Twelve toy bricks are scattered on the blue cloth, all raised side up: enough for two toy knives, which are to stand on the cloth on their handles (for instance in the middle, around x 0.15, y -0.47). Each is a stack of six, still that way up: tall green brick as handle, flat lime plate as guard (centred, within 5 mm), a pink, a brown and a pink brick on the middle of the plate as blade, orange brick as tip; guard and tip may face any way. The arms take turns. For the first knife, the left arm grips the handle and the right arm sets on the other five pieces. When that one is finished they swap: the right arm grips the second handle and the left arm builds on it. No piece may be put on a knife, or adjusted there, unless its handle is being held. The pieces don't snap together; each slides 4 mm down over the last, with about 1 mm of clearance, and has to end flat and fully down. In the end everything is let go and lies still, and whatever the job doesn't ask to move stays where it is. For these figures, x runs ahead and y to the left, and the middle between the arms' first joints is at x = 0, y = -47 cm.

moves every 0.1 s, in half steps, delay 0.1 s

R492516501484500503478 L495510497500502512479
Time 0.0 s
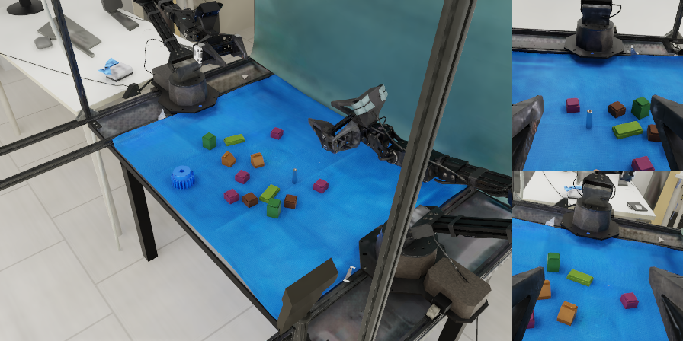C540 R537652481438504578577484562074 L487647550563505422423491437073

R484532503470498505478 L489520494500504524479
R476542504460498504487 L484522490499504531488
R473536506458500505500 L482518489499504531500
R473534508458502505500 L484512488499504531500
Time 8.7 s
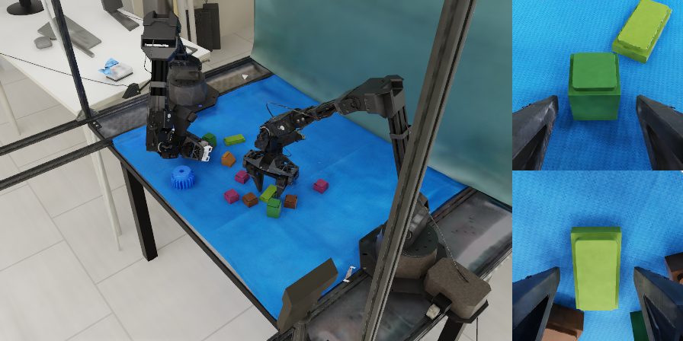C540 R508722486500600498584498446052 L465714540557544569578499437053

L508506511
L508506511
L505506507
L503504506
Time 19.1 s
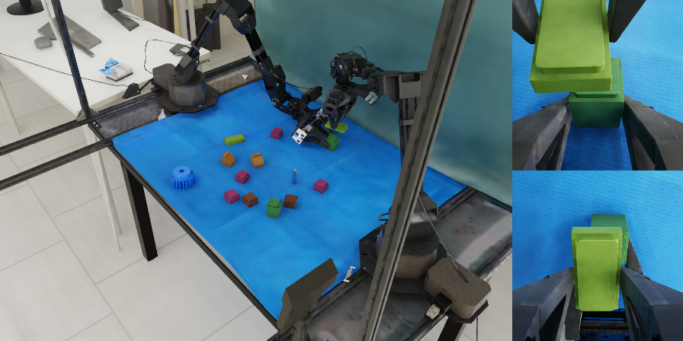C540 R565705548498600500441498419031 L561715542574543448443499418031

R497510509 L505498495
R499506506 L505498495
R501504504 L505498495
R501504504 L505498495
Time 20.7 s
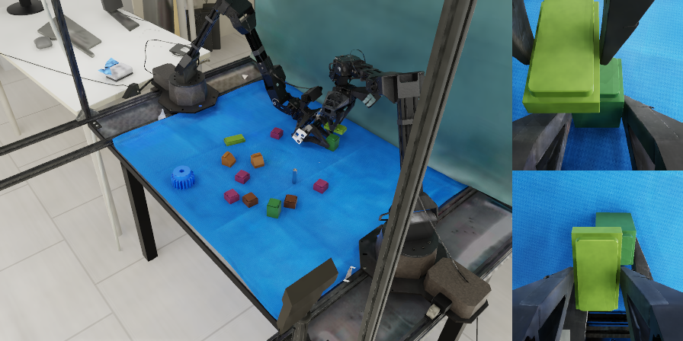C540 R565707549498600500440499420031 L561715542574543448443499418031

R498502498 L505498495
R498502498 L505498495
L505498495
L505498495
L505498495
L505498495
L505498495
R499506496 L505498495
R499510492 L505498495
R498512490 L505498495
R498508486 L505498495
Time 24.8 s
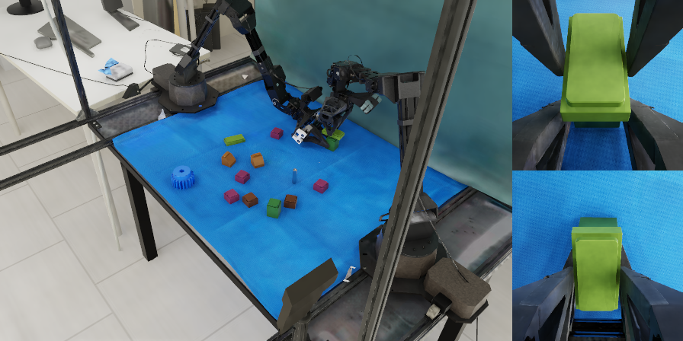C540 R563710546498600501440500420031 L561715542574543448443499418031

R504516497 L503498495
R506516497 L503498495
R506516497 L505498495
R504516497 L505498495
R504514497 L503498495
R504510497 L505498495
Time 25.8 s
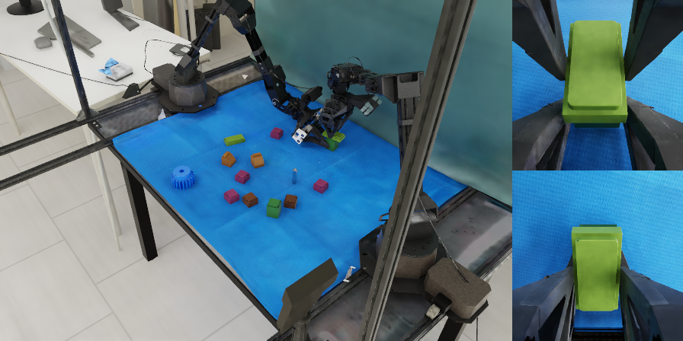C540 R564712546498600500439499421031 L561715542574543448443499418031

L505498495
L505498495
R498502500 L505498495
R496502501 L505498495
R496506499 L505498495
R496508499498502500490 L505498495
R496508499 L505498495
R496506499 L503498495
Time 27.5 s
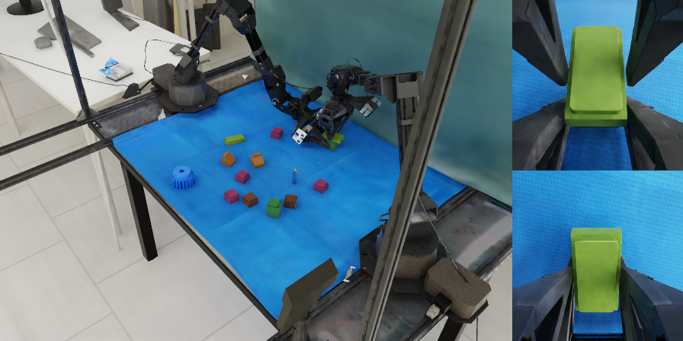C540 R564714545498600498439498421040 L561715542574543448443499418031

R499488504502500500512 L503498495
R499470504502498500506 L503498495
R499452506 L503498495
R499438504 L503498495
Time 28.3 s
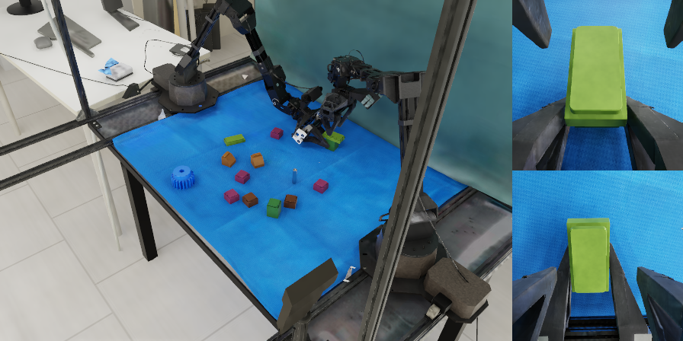C540 R563704542498600497438497422057 L561715542574543448443499418031

R479472443 L503498495
R479488432 L503498495
R483488446 L503498495
R479494445504500501500 L503498495
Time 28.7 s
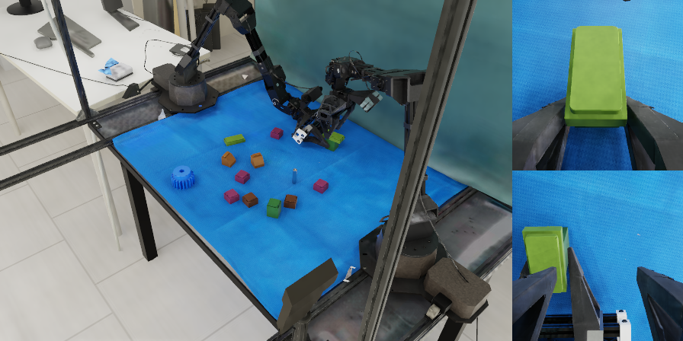C540 R559702532498600498438497421057 L561715542574543448443499418031

R479500434 L503498495
R478504427 L503498495
R476506425 L503498495
R479506431504500499500 L503498495
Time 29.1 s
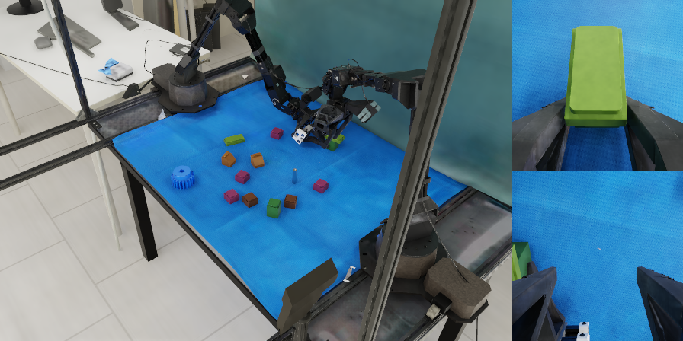C540 R556704520498600498437497422057 L561715542574543448443499418031

R479506434 L503498495
R482508438 L503498495
R484508440502500502500 L503498495
R485508446 L503498495
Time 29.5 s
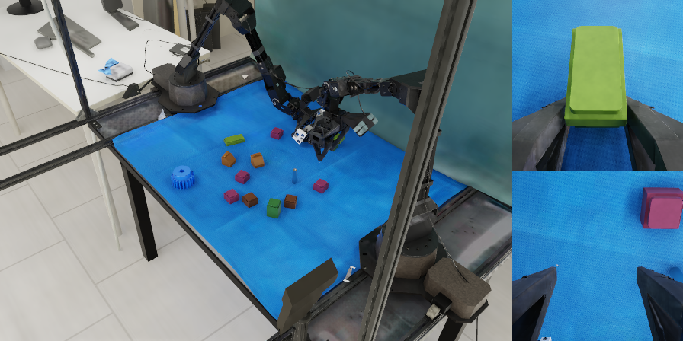C540 R553706511498600499436498423057 L561715542574543448443499418031

R488508449 L503498495
R488512453 L503498495
R489514459502500500500 L503498495
R492510473 L503498495
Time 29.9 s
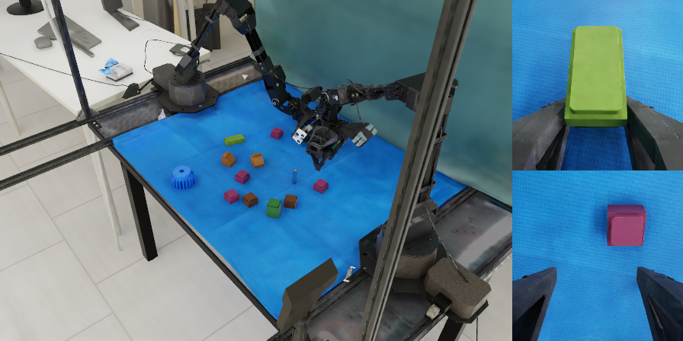C540 R551708503498600499436498423057 L561715542574543448443499418031

R494512477 L503498495
R497512480 L503498495
R497512482 L503498495
R500512486 L503498495
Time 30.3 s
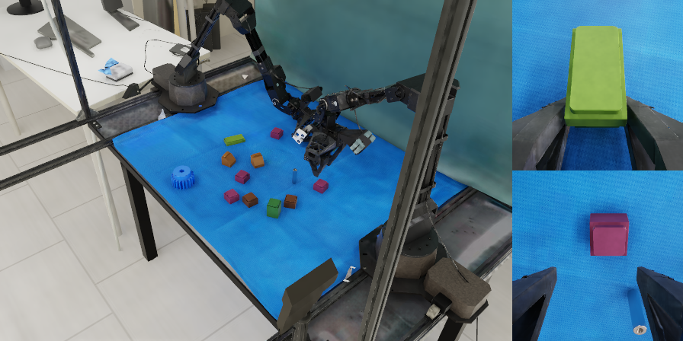C540 R550710500498600500435498424057 L561715542574543448443499418031

R500514490500500500500 L503498495
R501514492 L503498495
R501516492 L503498495
R501518492 L503498495
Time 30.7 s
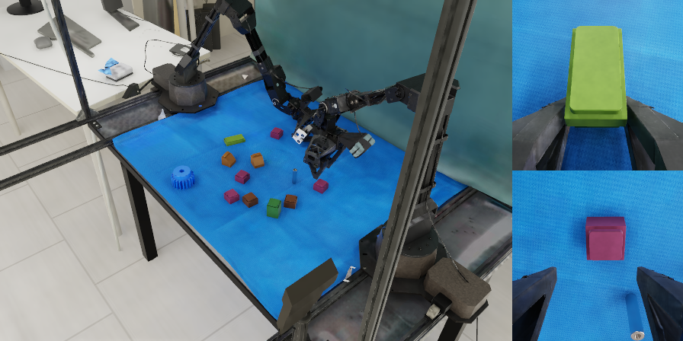C540 R549711499497600501435499424057 L561715542574543448443499418031

R500516490 L503498495
R500512490 L503498495
R501510492 L504498497
R502510489 L503498495
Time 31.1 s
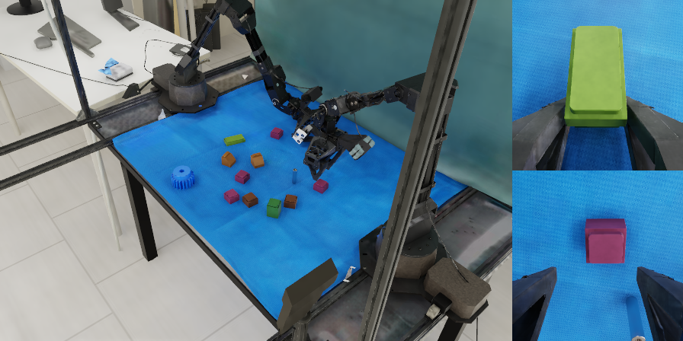C540 R549712499497600501435499424057 L561715542574543448443499418031

R502508489 L503498495
R501506494 L503498495
R499502496 L503498495
L503498495
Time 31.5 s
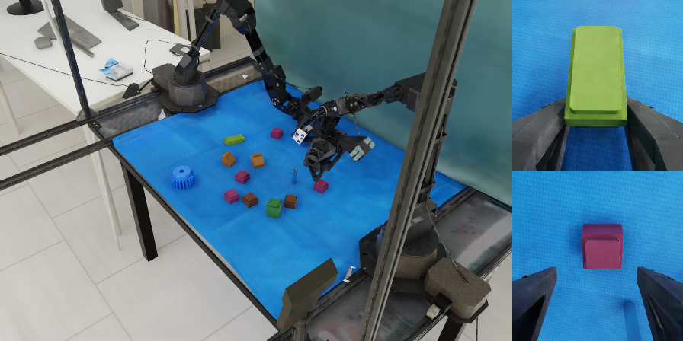C540 R550713498498600500435498424057 L561715542574543448443499418031

L503498495
L503498495
L503498495
R498512498 L503498495
R497524496 L503498495
R497522496 L503498495
R498520498 L503498495
R498520498500502500500 L503498495
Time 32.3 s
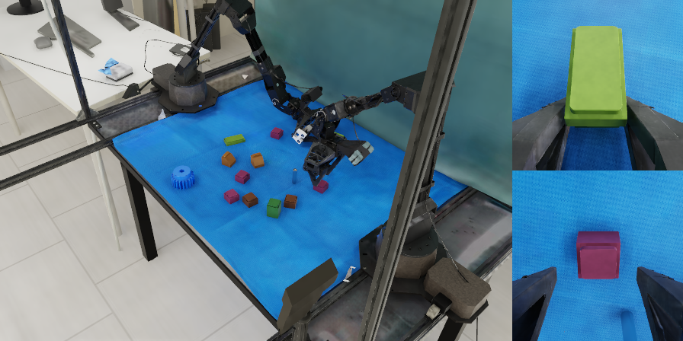C540 R549717498498600500436499424057 L561715542574543448443499418031

R498520498 L503498495
R500518498 L504498497
R500518498 L503498495
R500516498 L503498495
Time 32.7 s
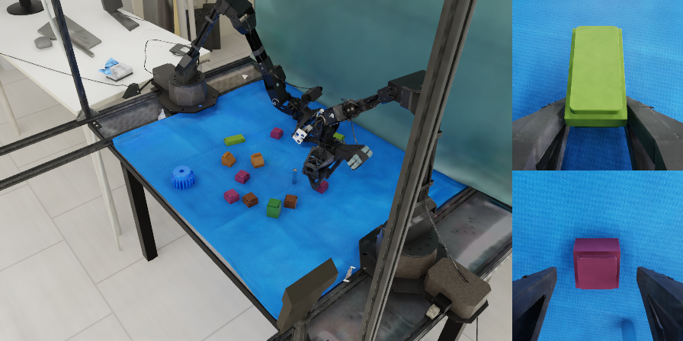C540 R549720498498600500435499424057 L561715542574543448443499418031

R500514498 L503498495
R500514498 L503498495
R498510500 L503498495
R498506498 L503498495
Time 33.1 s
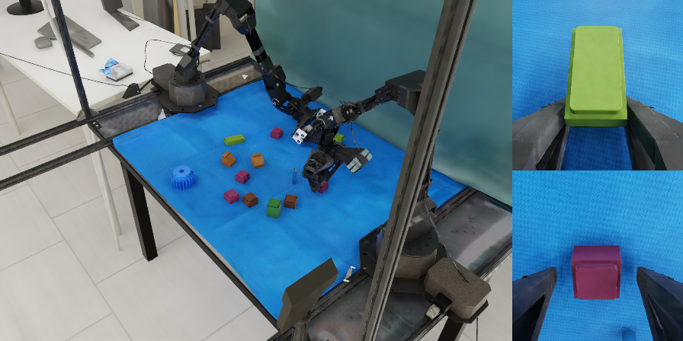C540 R549722497498600500435499424057 L561715542574543448443499418031

R500502500 L503498495
L503498495
L503498495
L503498495
L503498495
L503498495
R500500500502500500460 L503498495
R500498500502500500460 L503498495
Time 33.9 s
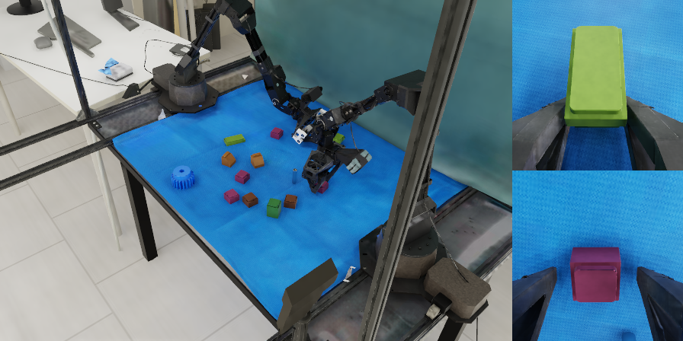C540 R549723497498600500435499424044 L561715542574543448443499418031

R500500500500500500472 L503498495
R500498500500500500485 L503498495
R500498500500500500486 L503498495
R500498500500500500486 L503498495
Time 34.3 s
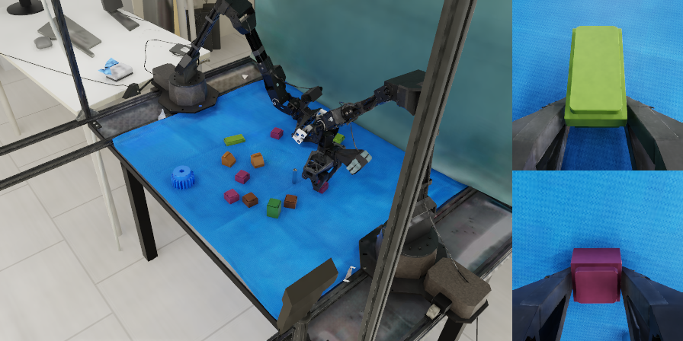C540 R549723497498600500435499424031 L561715542574543448443499418031

L504498497
L503498495
L503498495
L503498495
L503498495
L504498497
L503498495
L503498495
R500478502 L503498495
R501458504 L503498495
R508442527 L503498495
R515432554 L503498495
R526442573 L503498495
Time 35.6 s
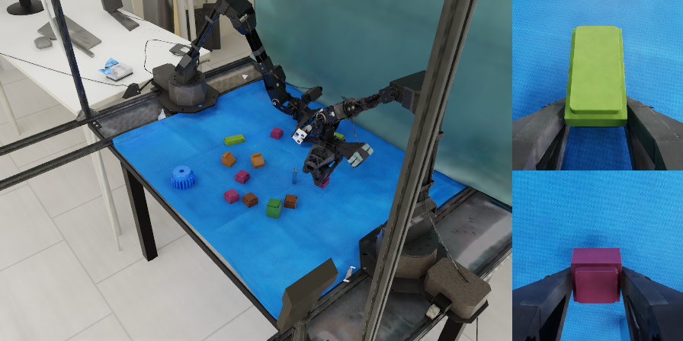C540 R550716498498600499435498424031 L561715542574543448443499418031

R531454582502500502490 L503498495
R524472561 L503498495
R524482561 L503498495
R525484569 L503498495
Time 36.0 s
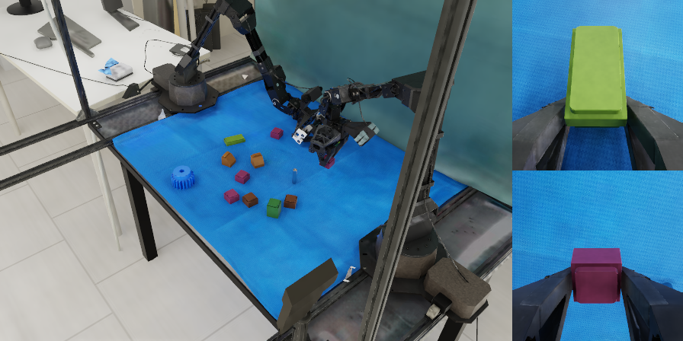C540 R554708510498600500436498423031 L561715542574543448443499418031

R531486580 L503498495
R533486582502500500490 L503498495
R530486576 L503498495
R530486572 L503498495
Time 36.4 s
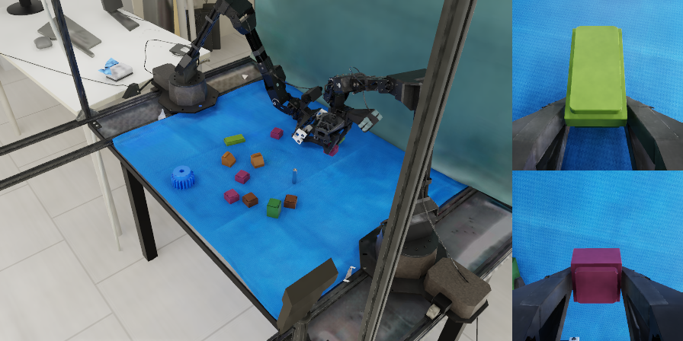C540 R559706522498600500437498423031 L561715542574543448443499418031

R530488570 L503498495
R529486568502500500490 L503498495
R528488562 L503498495
R526488561502498500490 L503498495
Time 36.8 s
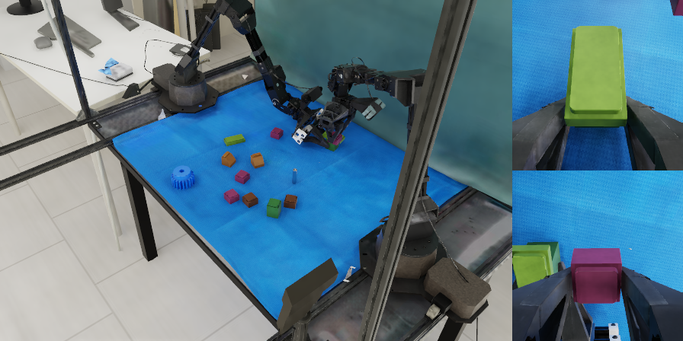C540 R562704531498600499437498422031 L561715542574543448443499418031

R523488557 L503498495
R523490555 L503498495
R520492549 L504498497
R517496546 L504498497
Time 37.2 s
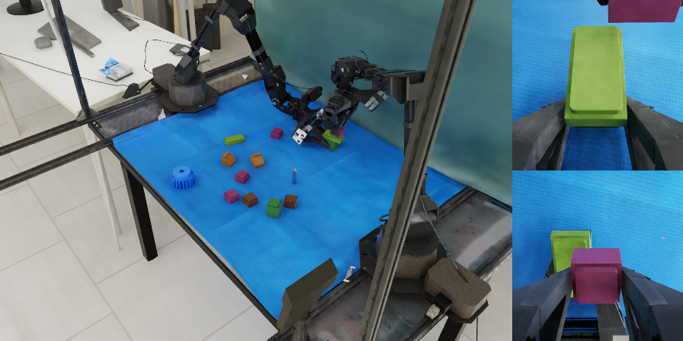C540 R565703540498600499438498422031 L561715542574543448443499418031

R514496534 L503498495
R509500531502498500490 L503498495
R504502528 L503498495
R506502523 L503498495
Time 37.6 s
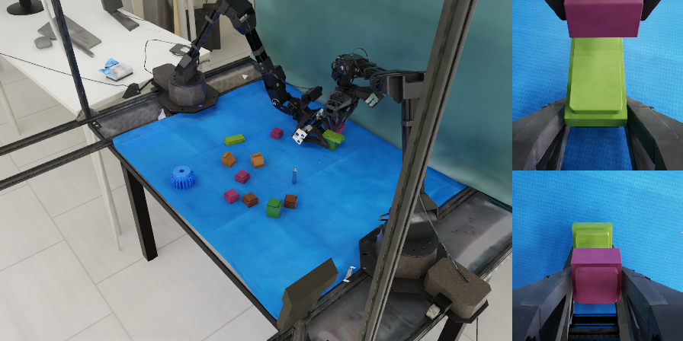C540 R566704544498600498439498421031 L561715542574543448443499418031

R503504518 L503498495
R500506514 L503498495
R498506512 L503498495
R496504513 L503498495
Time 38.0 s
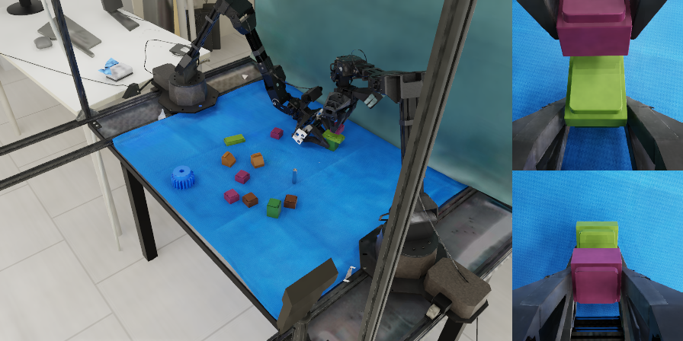C540 R565706545498600498439497421031 L561715542574543448443499418031

R496504511 L503498495
R498502511 L503498495
R497498509 L503498495
R499498508 L503498495
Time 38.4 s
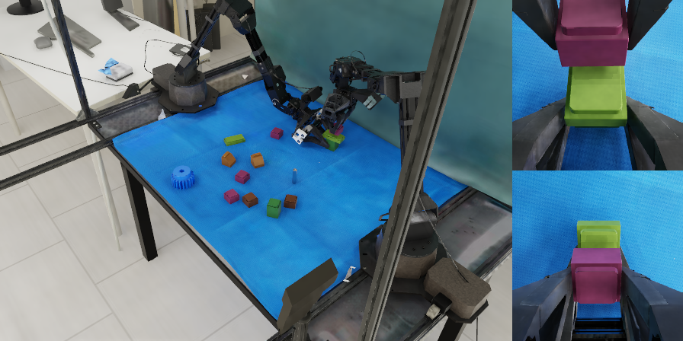C540 R565707545498600498439498421031 L561715542574543448443499418031

R497498509 L503498495
R499498508 L503498495
R499498508 L503498495
R499496506 L503498495
R499496506 L503498495
R499498504 L503498495
L503498495
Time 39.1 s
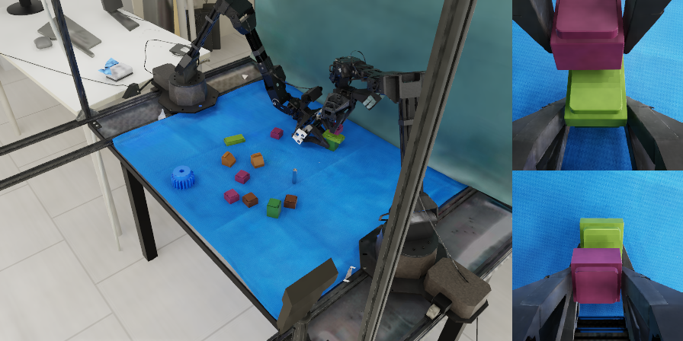C540 R565707546498600499439498421031 L561715542574543448443499418031

L503498495
L503498495
L503498495
R493502497 L503498495
R491504495 L503498495
R491506495 L503498495
R495508495 L503498495
R501510494 L503498495
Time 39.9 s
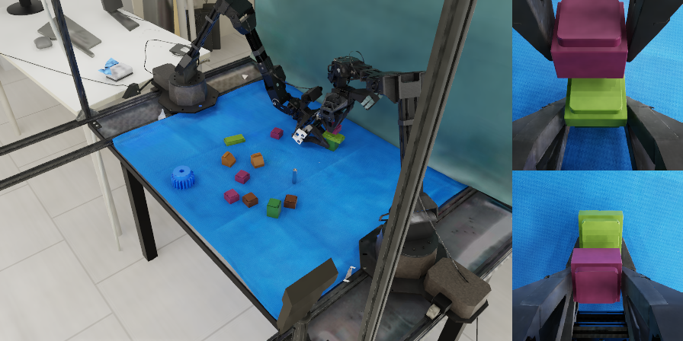C540 R563707547498600501439499421031 L561715542574543448443499418031

R503512491 L503498495
R503516491 L503498495
R502516489 L503498495
R502516489 L503498495
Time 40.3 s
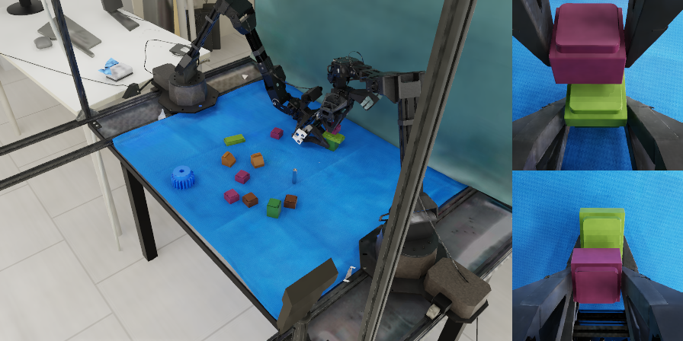C540 R563708547498600501439500421031 L561715542574543448443499418031

R502516489 L503498495
R502514489 L503498495
R502514489 L503498495
R502510489 L503498495
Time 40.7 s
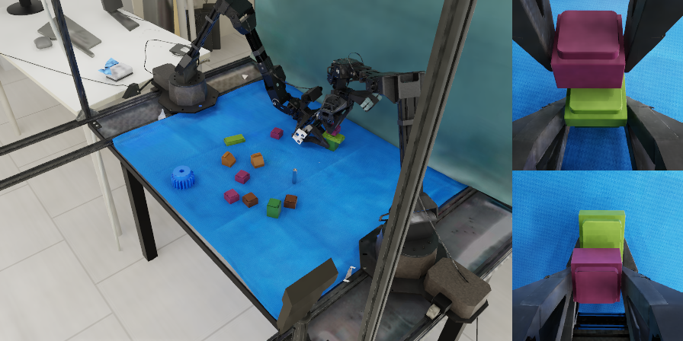C540 R563708547498600501439500421031 L561715542574543448443499418031

R502510489 L503498495
R502508489 L503498495
R502510489 L503498495
R501506494 L503498495
R501504496 L503498495
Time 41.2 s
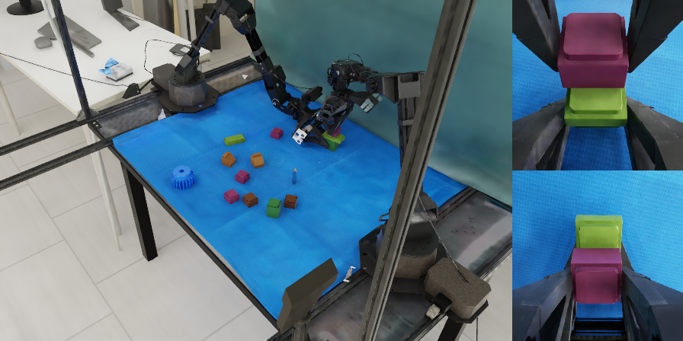C540 R564709546498600500439499421031 L561715542574543448443499418031

L503498495
L503498495
L503498495
L503498495
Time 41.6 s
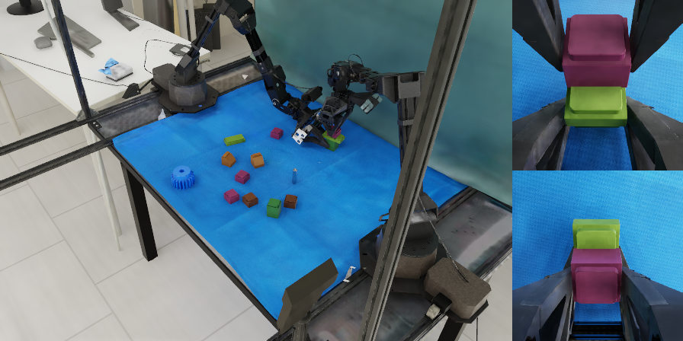C540 R564710546498600500439499421031 L561715542574543448443499418031

R500500500500502500490 L503498495
L503498495
R502506500 L503498495
R500512500498502500490 L503498495
R502510500 L503498495
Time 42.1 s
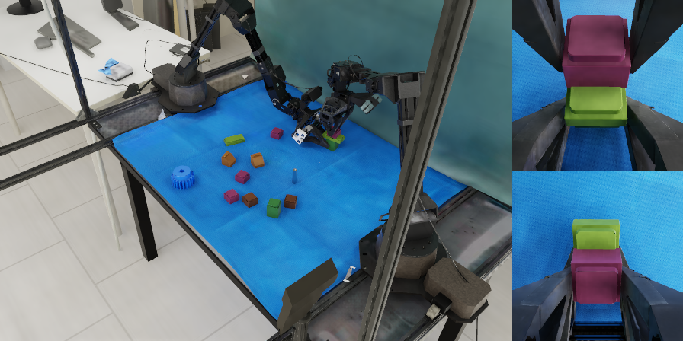C540 R564710546498600500438499421031 L561715542574543448443499418031

R502506498 L503498495
R500504498 L501500496
R500506500 L503498495
R500506498 L504498497
R500504498 L503498495
R500504498 L501498496
R500504498 L501498496
R500504498 L501498496
R500504498 L503498495
R500504498 L501500496
R500504498 L503498495
R500504498 L502498498
R500504498 L501500496
R500504498 L504498497
R500504498 L503498495
R500504498
R500504498 L501500496
R500502500500500500518 L501500496
R500500500500500500518 L501500496
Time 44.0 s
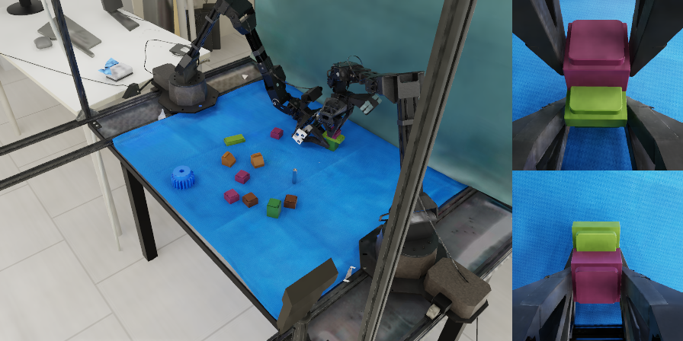C540 R564711546498600499438498422034 L561715542574543448443499418031

R500496502500500500522 L502498498
R500492502500500500512 L502498498
R501472504502500500506 L501498496
R499454506 L502498498
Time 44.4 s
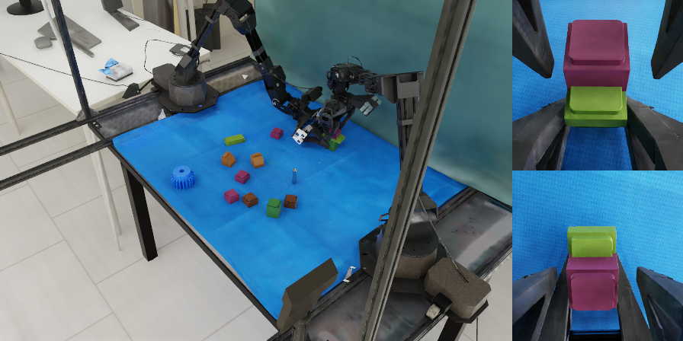C540 R564712544498600497438496422057 L561715542574543448443499418031

R497436507 L502498498
R495420509506500501500 L502498498
R484412488508488501500 L502498498
R471414468511476502500
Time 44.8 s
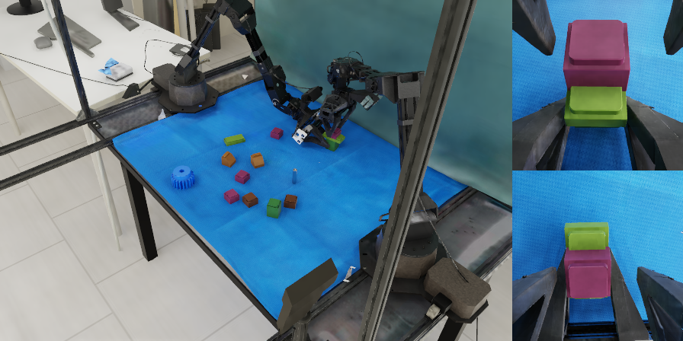C540 R564705543499600495438495422057 L561715542574543448443499418031

R459430448511462502500
R453450435506456501500 L501498496
R454468430506454501500 L502498498
R454478430506454501500
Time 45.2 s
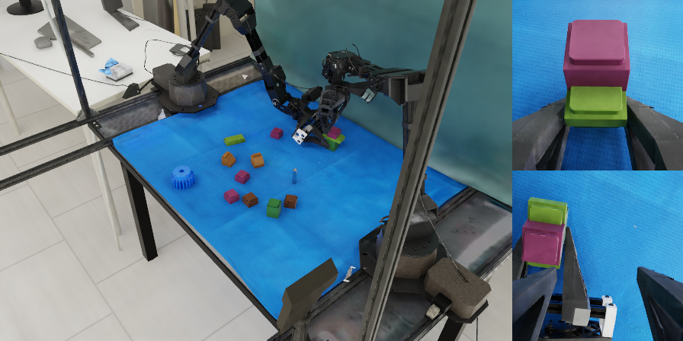C540 R556698534499600496456496410057 L561715542574543448443499418031

R456482430506454501500 L501498496
R456486430504454501500 L502498498
R456486430506452501500
R456488430506452501500
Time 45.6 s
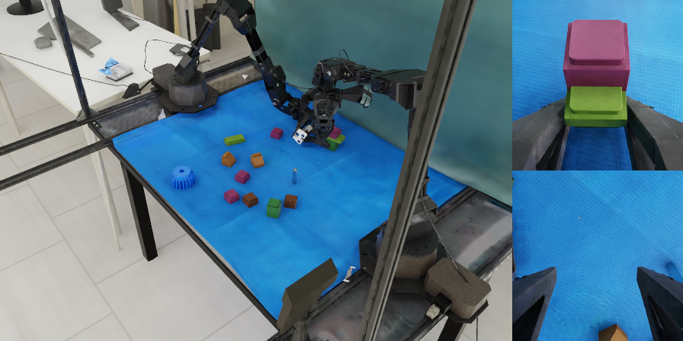C540 R546698519500600496486496401057 L562715542574543448443499418031

R456492430504454501500
R457494432504454501500
R459498432504454501500
R457500432505454503500
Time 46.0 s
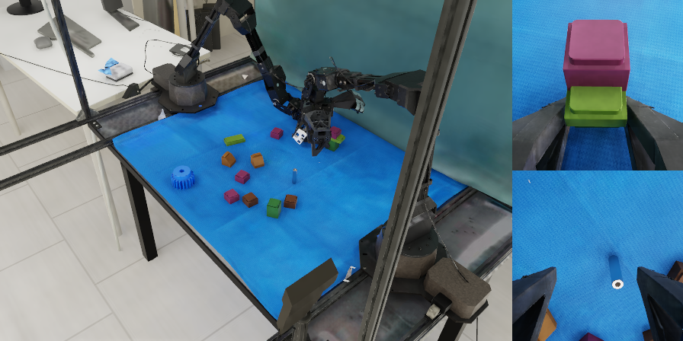C540 R539698507500600496510496401057 L562715542574543448443499418031

R459504436505452503500
R462506437505452503500
R464510443504454501500
R465512447502454502500
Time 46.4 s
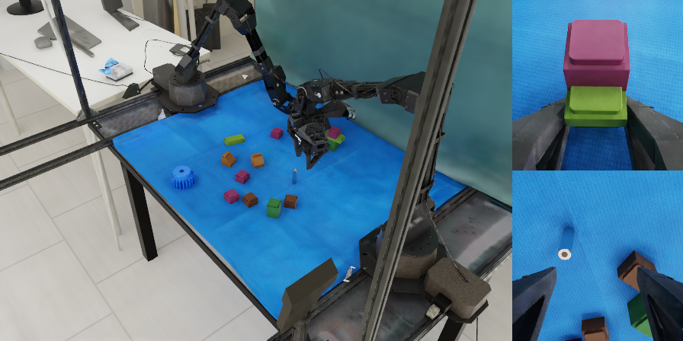C540 R530701493500600497541497409057 L562715542574543448443499418031

R468518452502454502500
R473520458503454504500
R474522462503454504500
R476520465503454504500
